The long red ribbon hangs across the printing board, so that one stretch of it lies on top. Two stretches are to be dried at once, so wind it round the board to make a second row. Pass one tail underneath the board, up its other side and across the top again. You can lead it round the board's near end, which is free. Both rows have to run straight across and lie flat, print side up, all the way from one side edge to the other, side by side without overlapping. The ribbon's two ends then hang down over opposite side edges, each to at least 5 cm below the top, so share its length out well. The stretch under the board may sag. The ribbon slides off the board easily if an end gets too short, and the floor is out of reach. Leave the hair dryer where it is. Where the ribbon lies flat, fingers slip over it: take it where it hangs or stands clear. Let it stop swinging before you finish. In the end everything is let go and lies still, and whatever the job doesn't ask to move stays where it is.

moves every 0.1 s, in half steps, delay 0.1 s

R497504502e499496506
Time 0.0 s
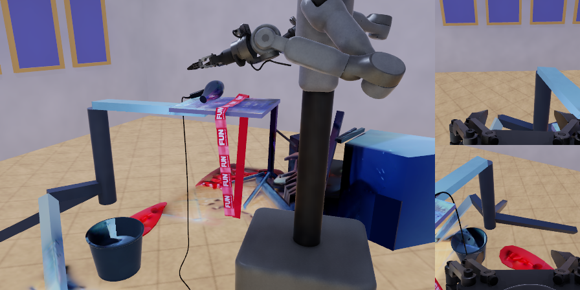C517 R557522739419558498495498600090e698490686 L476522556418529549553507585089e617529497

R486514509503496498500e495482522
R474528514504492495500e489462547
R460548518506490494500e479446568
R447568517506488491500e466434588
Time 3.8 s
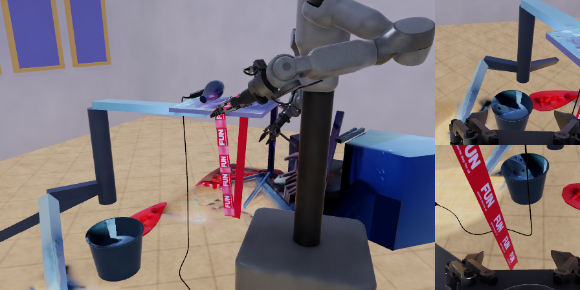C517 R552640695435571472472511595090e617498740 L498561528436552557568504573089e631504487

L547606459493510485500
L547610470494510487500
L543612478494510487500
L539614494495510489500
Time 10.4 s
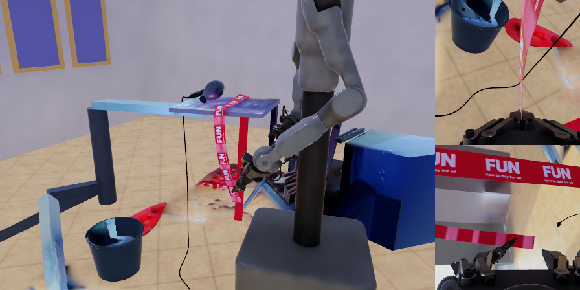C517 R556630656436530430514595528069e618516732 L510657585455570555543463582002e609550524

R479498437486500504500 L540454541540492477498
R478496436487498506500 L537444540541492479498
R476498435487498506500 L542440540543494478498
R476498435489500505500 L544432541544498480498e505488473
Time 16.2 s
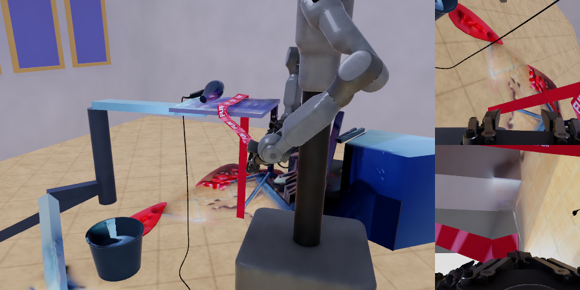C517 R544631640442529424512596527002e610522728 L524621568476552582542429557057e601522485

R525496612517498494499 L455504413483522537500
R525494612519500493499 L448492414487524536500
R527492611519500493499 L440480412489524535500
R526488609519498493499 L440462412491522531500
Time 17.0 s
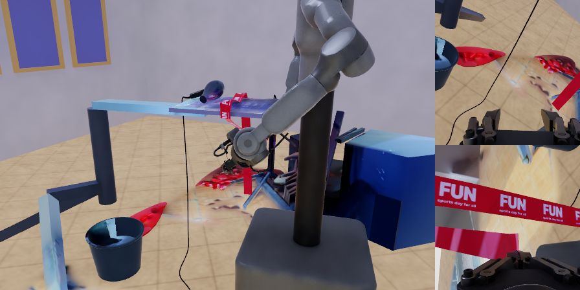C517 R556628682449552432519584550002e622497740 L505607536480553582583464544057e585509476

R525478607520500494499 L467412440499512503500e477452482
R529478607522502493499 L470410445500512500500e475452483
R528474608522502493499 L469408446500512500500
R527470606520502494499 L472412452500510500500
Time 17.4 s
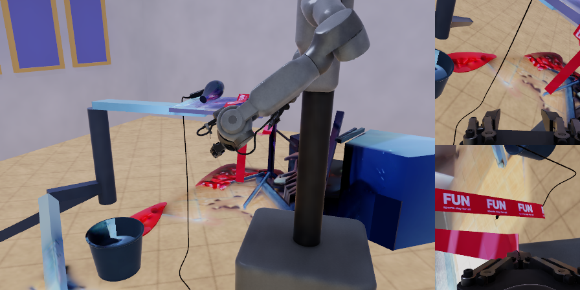C517 R563625702453564440523575562002e630485742 L499588524487553584587466535057e579499472

R523468608521502496499 L476418454499508498500
R528468608522502493499 L484436463498506497500e469446491
R526466604522502493499 L484448470499504498500e468452494
R523464604523502495499 L494468480
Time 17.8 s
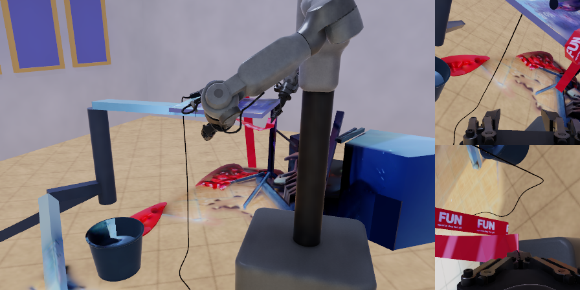C517 R570620723457575449527564572002e638475741 L494572517492553585588465530057e573489470

R526464604523502495499 L496482486499502498500
R526462602523502495499 L498492494e484482501
R527462603523502495499 L499496498e483480499
R526464597521502496499 L505504497
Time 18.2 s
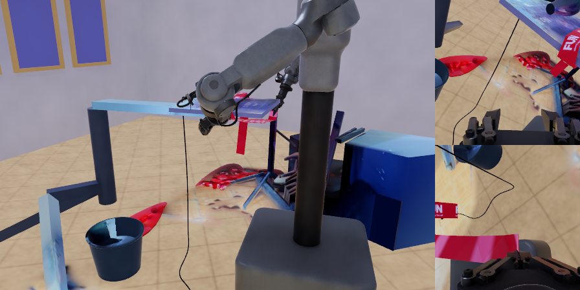C517 R576614740461583460529553580002e646469739 L493568514493553585589464529057e570485469

R524466591520502494499 L504502500
R521472574517502497499
R513476562513502499499 Le487486501
R512484545511502498499 Le484484501
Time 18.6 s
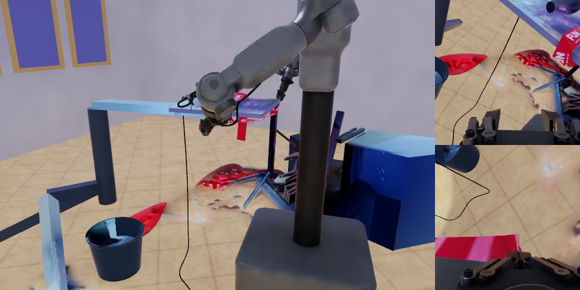C517 R582608759464589472531540586002e651464736 L493569514494553584589464529057e570483469

R504488528506502498499
R500492512
R499496506
R498498504
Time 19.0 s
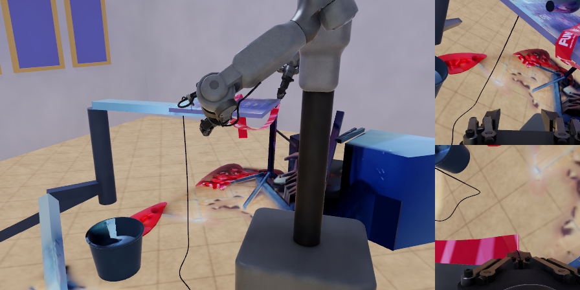C517 R583606763465590476532536587002e652463736 L494569514494553584589464529057e568481469

R499498503
R499498503
R499498503
hold
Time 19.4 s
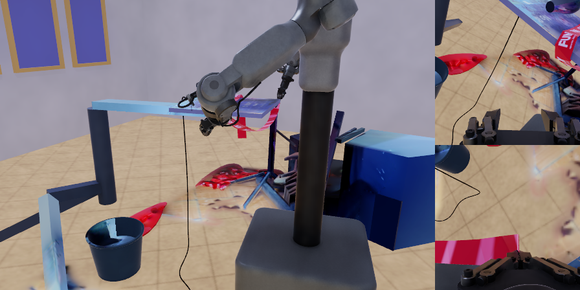C517 R583606763465590476532536587002e652463736 L493569514494553584589464529057e568481469

hold
hold
hold
hold
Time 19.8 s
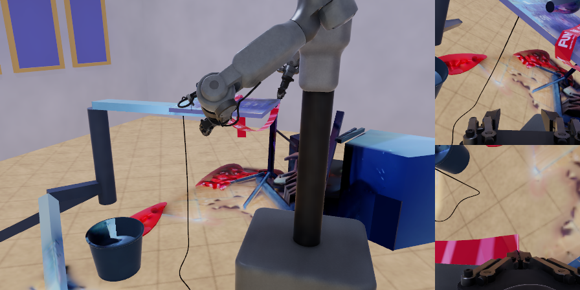C517 R583606764465590476532536587002e652463736 L493569514494553584589464529057e568481469

hold
hold
hold
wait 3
R495492492498500501499 Le491494501
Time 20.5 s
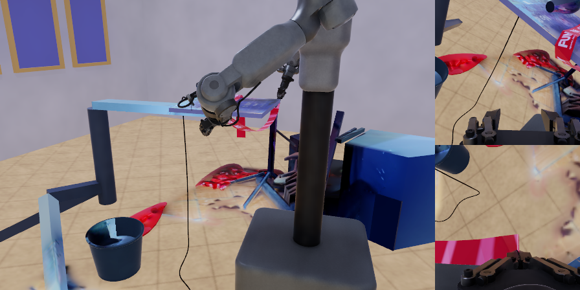C517 R583606764465590476532536588002e653463736 L493569514494553584589464529057e568481469

R492486484497500502499 Le491494501
R485468462490500504499
R478454443486500504499
R470440429484500505499
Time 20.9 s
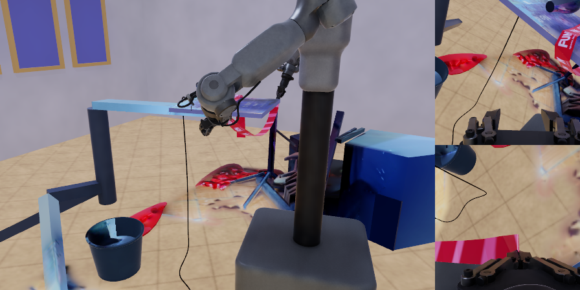C517 R581602758464589472532540586002e655461734 L493569514494553584589464529057e568480469

R466432420483500506499
R464430416481502507499
R466430415481502507499
R469430413481500507499e512466485
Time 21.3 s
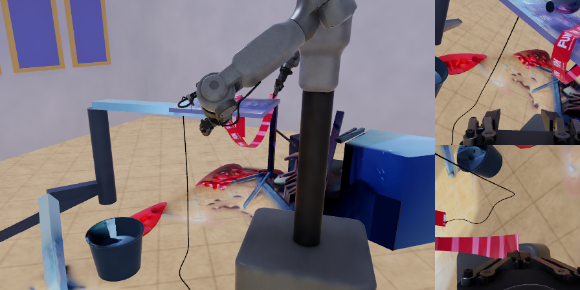C517 R574589742460583462531552580002e660456731 L494569514494553584588464529057e568480469

R471432412480498506499e504462488
R480438408479498504499
R479438407480498506499
R479440407480498506499
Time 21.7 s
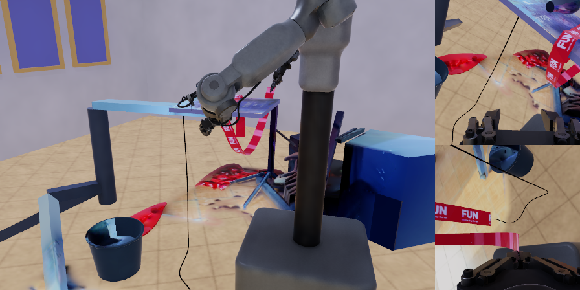C517 R568576724456575450529564571002e662450728 L494569514494553584589464529057e567480469

R476438406478498507499e493466493
R477442403478498507499e485462495
R485450401479498504499
R484452399481496503499
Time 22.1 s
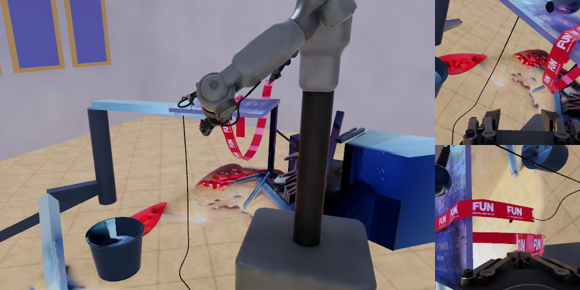C517 R562563705453564440525575561002e662445727 L493569514494553584589464529057e567480469

R479454400482496505499
R474456396482496505499e480482506
R474460396483496503499e471482511
R478470391484494501499
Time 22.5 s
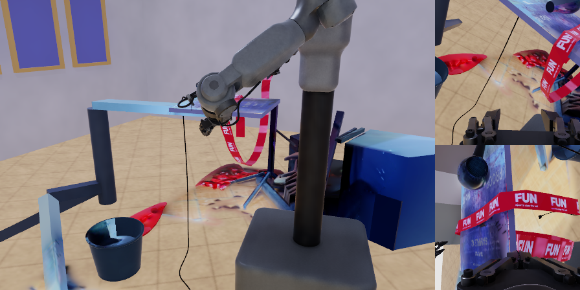C517 R556554684451554432521583551002e661443727 L493569514494553584589464529057e567480469

R473472389485494502499
R467474388488494503499
R466476386489494502499
R465476385489492502499e464544532
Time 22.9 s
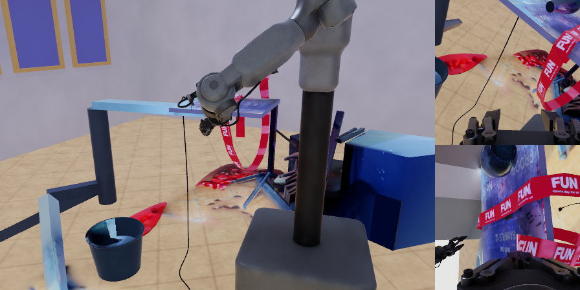C517 R550549664453549427519587545002e657447730 L493569514494553584589464529057e567480469

R463476384489492502499e457556537
R466482382488492500499
R466480382489492502499
R464480383491492501499
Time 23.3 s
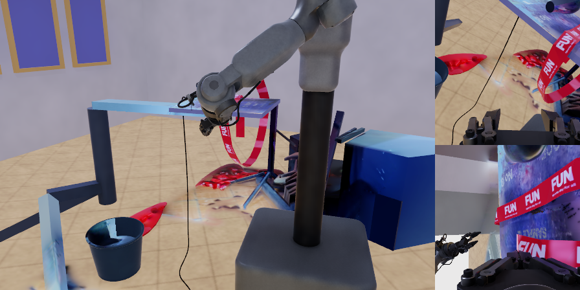C517 R542547643455545423518589542002e649459736 L493569514494553584589464529057e567480469

R463478381491492501499
R462478380492492503499
R463478377492494503499
R464480376492494503499
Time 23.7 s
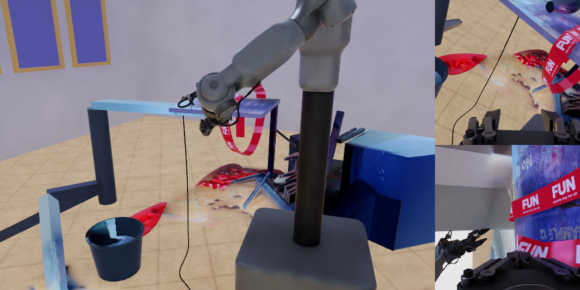C517 R533546623457544421518590540002e635480741 L493569514494553584589464529057e567480469

R466482375492492503499
R465486378496492500499
R462494380497494499499
R464498379497494499499
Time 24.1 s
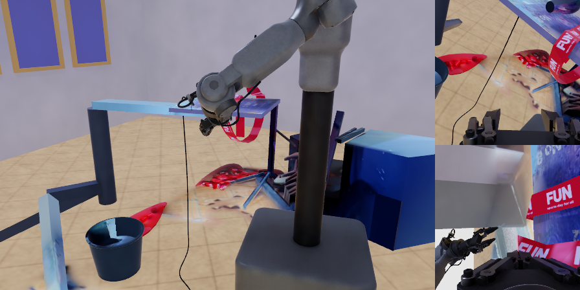C517 R525545601458544420517590540002e614505737 L493569514494553584589464529057e567480469

R465506380501492497499e365580429
R466514382505494497499e364564420
R465522388508494497499
R469530387510494496499
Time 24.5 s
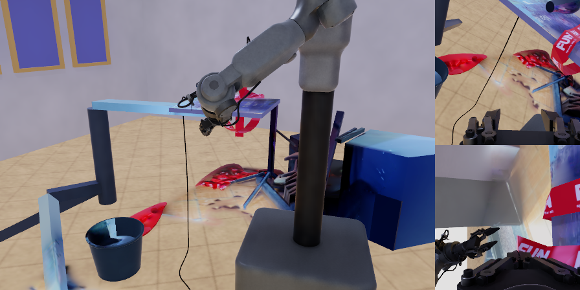C517 R517549583460548422519588544002e591519725 L493569514494553584589464529057e567480469

R467538391511496495499
R473540397513494494499
R473540404513494494499
R475536419511496495499
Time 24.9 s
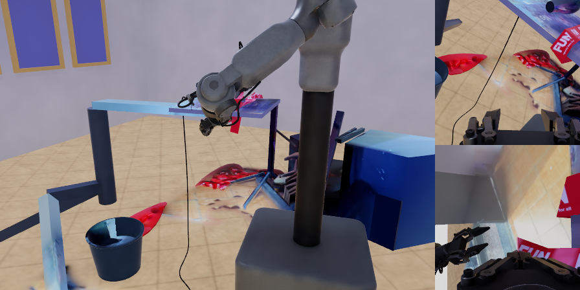C517 R509559563464558426522582553002e569527704 L493569514494553584589464529057e567480469

R480534430511498495499
R485526443510498496499
R488508444503496501499
R493512467
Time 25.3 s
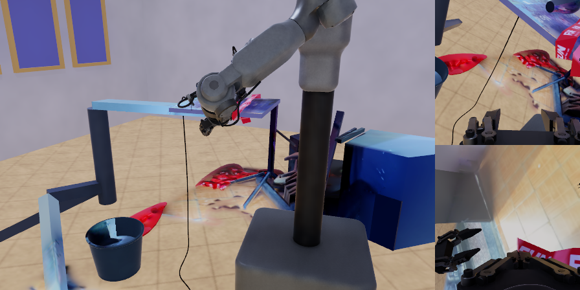C517 R505566552467564431524577560002e559528691 L493569514494553584589464529057e567480469

R499508484e483490487
R502500492e488488496
hold
hold
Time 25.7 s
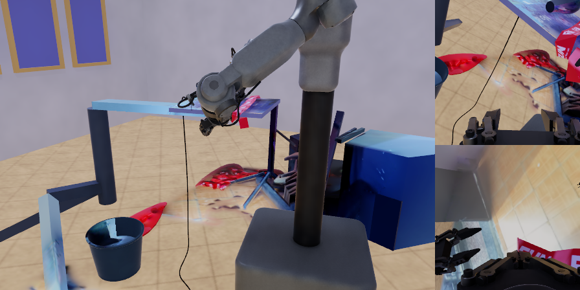C517 R504567549467565431524576561002e557527688 L493569514494553584589464529057e567480469

R502500496
R502500496
hold
hold
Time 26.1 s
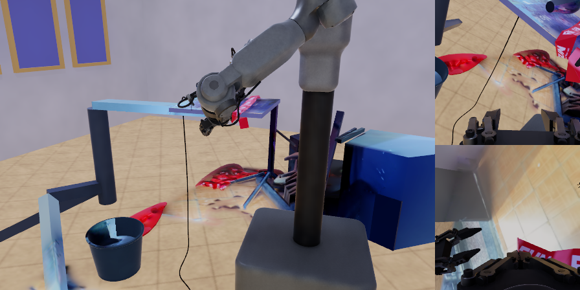C517 R504567549467565431524576561002e557527688 L493569514494553584589464529057e567480469

hold
hold
hold
hold
R500500500502500499535 Le489494502
